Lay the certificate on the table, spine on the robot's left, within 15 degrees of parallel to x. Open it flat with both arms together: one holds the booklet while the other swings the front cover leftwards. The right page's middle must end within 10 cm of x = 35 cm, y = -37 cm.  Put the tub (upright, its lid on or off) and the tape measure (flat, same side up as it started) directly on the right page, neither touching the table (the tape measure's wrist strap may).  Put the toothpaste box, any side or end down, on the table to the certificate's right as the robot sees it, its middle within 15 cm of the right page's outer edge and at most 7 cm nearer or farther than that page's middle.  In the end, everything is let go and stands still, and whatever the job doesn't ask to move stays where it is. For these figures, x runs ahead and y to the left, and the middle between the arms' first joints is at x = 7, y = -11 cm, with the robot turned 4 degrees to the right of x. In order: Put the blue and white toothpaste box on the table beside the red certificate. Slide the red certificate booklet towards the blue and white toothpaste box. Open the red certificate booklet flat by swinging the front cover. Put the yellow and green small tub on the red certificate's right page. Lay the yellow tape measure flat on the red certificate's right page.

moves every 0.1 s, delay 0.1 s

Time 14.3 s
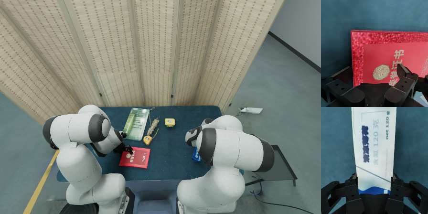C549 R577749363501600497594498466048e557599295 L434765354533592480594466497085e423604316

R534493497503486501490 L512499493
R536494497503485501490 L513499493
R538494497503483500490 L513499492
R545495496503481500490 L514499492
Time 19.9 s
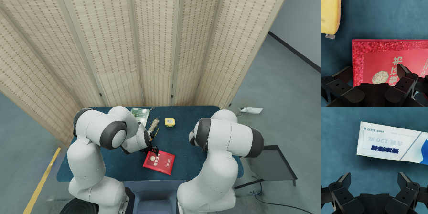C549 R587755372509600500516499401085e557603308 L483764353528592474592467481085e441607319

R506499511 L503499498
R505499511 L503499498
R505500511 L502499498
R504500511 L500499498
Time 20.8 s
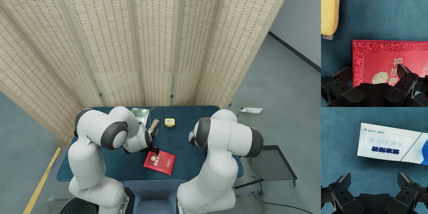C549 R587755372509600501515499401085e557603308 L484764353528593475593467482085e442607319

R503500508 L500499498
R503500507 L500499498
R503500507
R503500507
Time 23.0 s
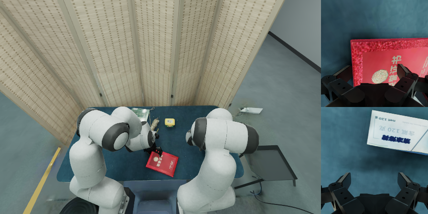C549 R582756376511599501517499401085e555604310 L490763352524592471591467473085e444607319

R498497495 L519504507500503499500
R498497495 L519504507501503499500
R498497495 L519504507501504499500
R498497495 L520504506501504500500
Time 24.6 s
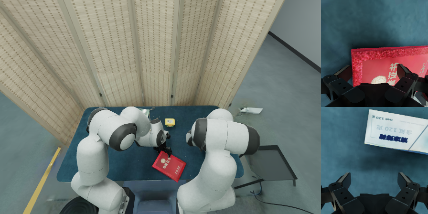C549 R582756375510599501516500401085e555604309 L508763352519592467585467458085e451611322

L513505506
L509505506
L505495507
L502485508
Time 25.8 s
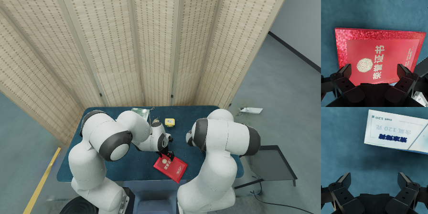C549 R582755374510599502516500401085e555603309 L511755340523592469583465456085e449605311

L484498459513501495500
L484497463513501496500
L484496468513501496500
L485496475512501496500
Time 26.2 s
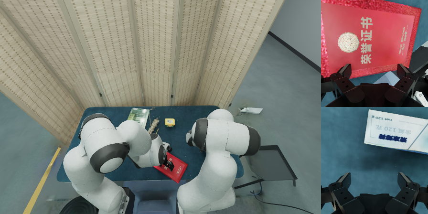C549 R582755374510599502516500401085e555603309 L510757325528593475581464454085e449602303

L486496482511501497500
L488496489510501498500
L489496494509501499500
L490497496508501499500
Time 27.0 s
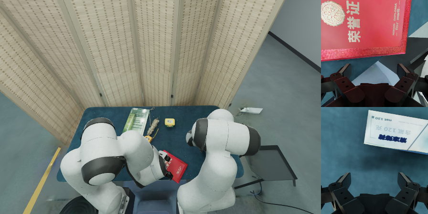C549 R582755374510599501516500401085e555603309 L509757313532593482580463452085e450601297

L491497498507501500500
L491497500506501500500
L491497503506501500500
L491497506506501501500
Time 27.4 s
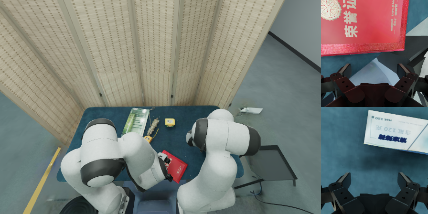C549 R582755374510599501516500401085e555603309 L509757310533593484579464451085e451601296

L491497507506501501500
L492497507505501501500
L492497506505501501500
L492497506505501501500
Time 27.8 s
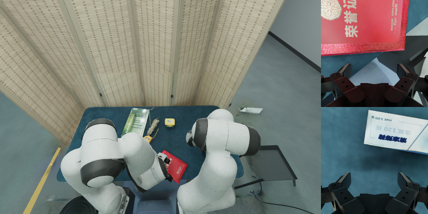C549 R582755374510599501516500401085e555603309 L508757310533593484579464451085e451601295

L492497506505501501500
L492497506505501501500
L492497506505501501500
L493497505504500500500
L495497504
L497497503
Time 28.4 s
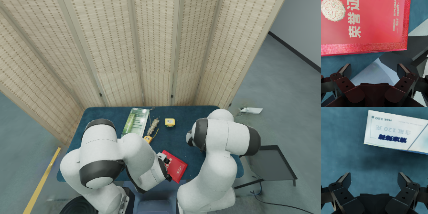C549 R582755374510599501516500401085e555603309 L507757311532594487579466449085e451601295

L499498502
L499499502
L500499501
hold
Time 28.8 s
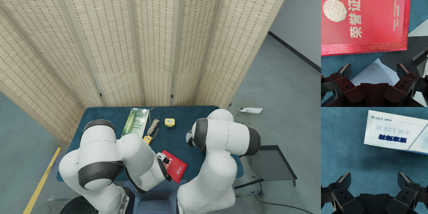C549 R582755374510599501516500401085e555603309 L507756311532594488579466449085e450601294

L500505498500501500500
L500511496
L501514496
L503517497
L505519500
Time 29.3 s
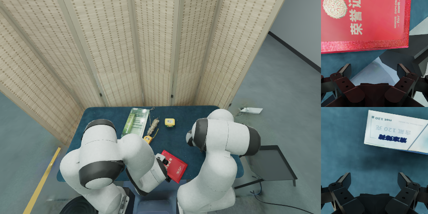C549 R582755374510599501516500401085e555603309 L505757310532594489578466448085e451601295

L506520502
L506521504
L505521504
L507517506
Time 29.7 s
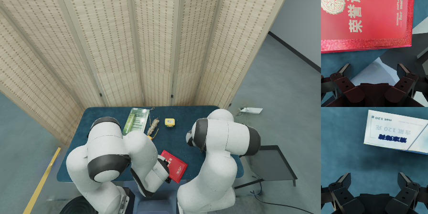C549 R582755374510599501516500401085e555603309 L506761309533594488578466447085e455603300

L508514508
L509511510
L510509511
L510508512
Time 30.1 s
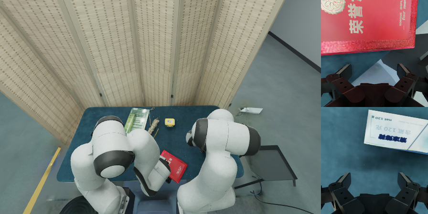C549 R582755374510599501516500401085e555603309 L506763310532594488578466448085e457605302

L510508514
L509508515499501501500
L508508516
L507509517498502501500
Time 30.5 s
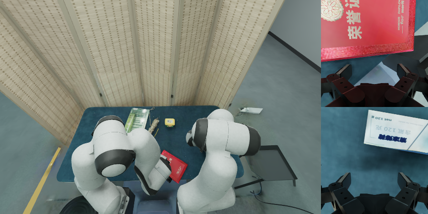C549 R582755374510599501516500401085e555603309 L508762312532594488577467446085e457605303

L507508517498502501500
L507508518498503501500
L507508517498503501500
L507508517498503501500
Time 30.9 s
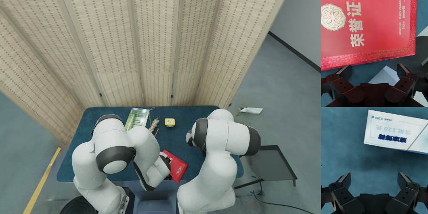C549 R582755374510599501516500401085e555603309 L508763316531594487575467442085e456606305

L507507516498503500500
L507507516498503500500
L507507516497503500500
L508507516497504500500
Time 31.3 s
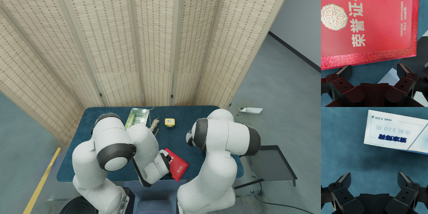C549 R582755374510599501516500401085e555603309 L509763320530595486572469438085e456606307

L507507516497504500500
L507507515496504500500
L507507515496503500500
L507507516496503499500
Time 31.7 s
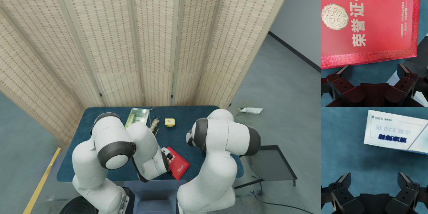C549 R582755374510599501516500401085e555603309 L510763323528595485568469434085e455606308

L507507516496503499500
L508507517496504499500
L508507518496504500500
L508507518497504500500
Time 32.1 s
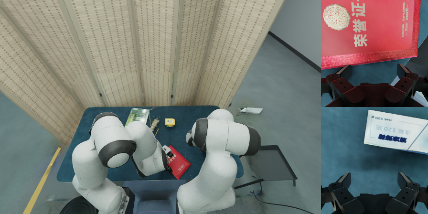C549 R582755374510599501516500401085e555603309 L511763327528595483564469430085e455606309

L508507517497504500500
L509508516497504500500
L509508515497504500500
L510508516497504500500
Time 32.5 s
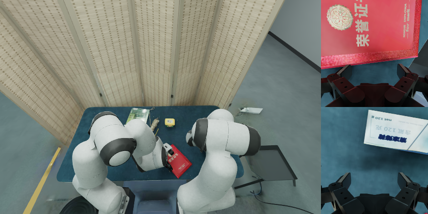C549 R582755374510599501516500401085e555603309 L512762331527595482560469427085e454606310

L510509515497504501500
L510509516497504501500
L510509516497504501500
L509510516497504501500
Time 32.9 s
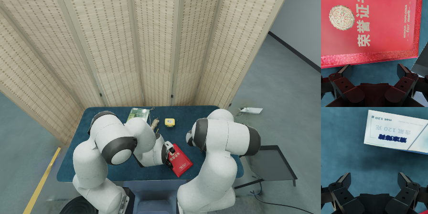C549 R582755374510599501516500401085e555603309 L513762335526594480555469423085e454607311

L509510516497504501500
L509511516497505501500
L509511516497505501500
L509511516497505501500
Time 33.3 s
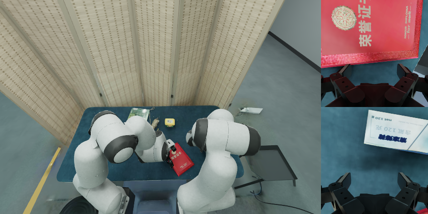C549 R582755374510599501516500401085e555603309 L515762338525594479551468420085e455608312

L509511516497504501500
L508511516497504501500
L508511516497505502500
L508511516497505502500
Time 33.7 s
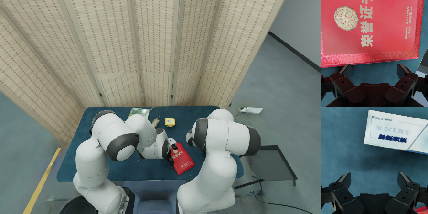C549 R582755374510599501516500401085e555603309 L517762341524594477547468418085e455609314

L508511516497505502500
L508511516497505502500
L507511516498505502500
L507511516498505502500
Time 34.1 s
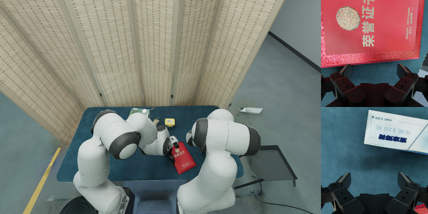C549 R582755374510599501516500401085e555603309 L519762345523594475540468414085e456610316

L507512516498505502500
L506512516498505502500
L506512517498505502500
L506512517498505502500
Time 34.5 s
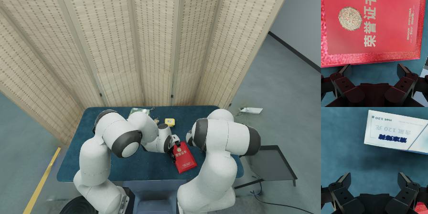C549 R582755374510599501516500401085e555603309 L522762348521594474535468412085e457611318

L506512517498505502500
L506512517498505503500
L506512516498506503500
L506512517498506503500
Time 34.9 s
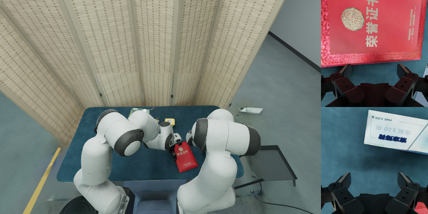C549 R582755374510599501516500401085e555603309 L524762350520594473531468411085e458613319

L506512517498506502500
L505512517498506502500
L505513517498506502500
L504513517498506503500
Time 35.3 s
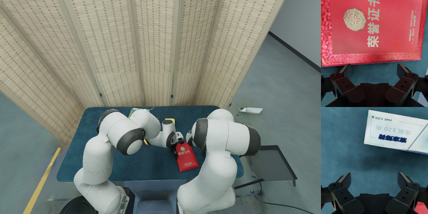C549 R582755374510599501516500401085e555603309 L527761353518594471526467409085e459614321

L504514517499507502500
L505514517499507502500
L505514517499507502500
L502514515499505503500
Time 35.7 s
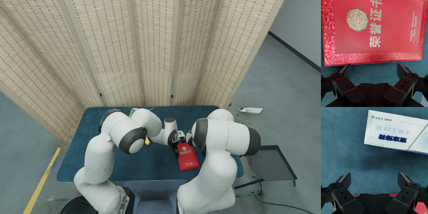C549 R582755374510599501516500401085e555603309 L529761356516594470520467408085e461616322

L501514514499505503500
L500514514499505503500
L500514513498505502500
L501514514498505502500
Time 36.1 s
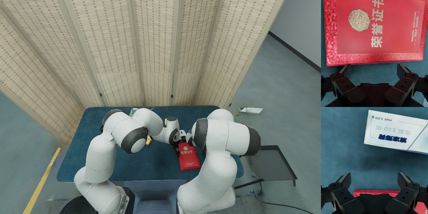C549 R582755374510599501516500401085e555603309 L531761358515594470517467407085e462618323

L501514515499505502500
L499514514499505503500
L497514512499504503500
L496514510499503503500
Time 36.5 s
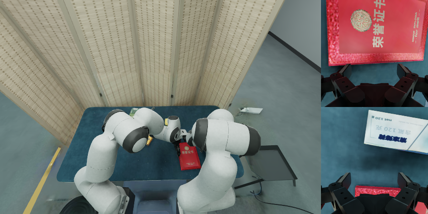C549 R582755374510599501516500401085e555603309 L533761360514594469514467407085e463619324

L494514509499502502500
L493514508499501502500
L493514508
L493513508
L493513509
L494513509
L493513509
L493513508
L493513508
L493513508
L493512508
L493512508
L494511508
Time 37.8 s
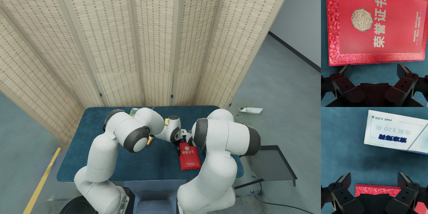C549 R582755374510599501516500401085e555603309 L533762360514594469513467407085e463619325

L494511508
L494511508
L494511508
L494511508
L494511507
L494510507
L494508505
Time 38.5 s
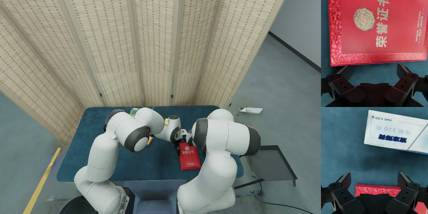C549 R582755374510599501516500401085e555603309 L533763361513594468513467407085e463620326

L495505503
L496503501
L497502501
L497502500
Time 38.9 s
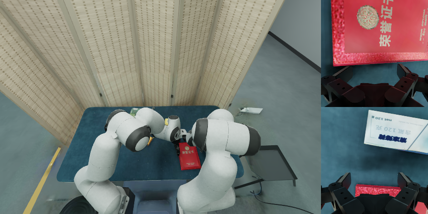C549 R582755374510599501516500401085e555603309 L532764362513594468513467407085e464621327

R495506493500503500500 L497501501500504496500
R491511486500505500500 L498501501501508491500
R488518482500507500500 L499501501501506492500
R487523482500507500500 L499500499500503494500
R489523489502505500500 L500501498501500496500
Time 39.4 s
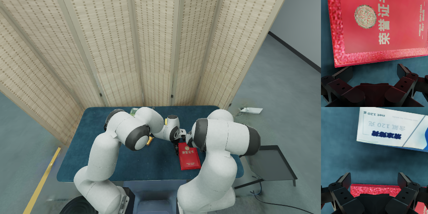C549 R580758370510600499513498401085e555604310 L532764363515593467504466406085e463621327

R492523495502504500500 L501501497501499497500
R495520499503503499500 L501501497501498497500
R498518501503503499500 L501501497501498497500
R499517502503503499500 L501501497501498497500
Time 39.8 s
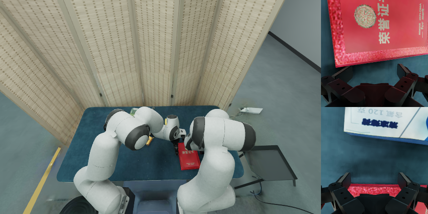C549 R578763368509600498512497401085e554606313 L532764363515593467503466406085e463621328

R499516503503503500500 L501500497501498497500
R500512504503503500500 L504500497500498497500
R501509504503502499500 L506500497500498497500
R501506504503502499500 L509500497500498497500
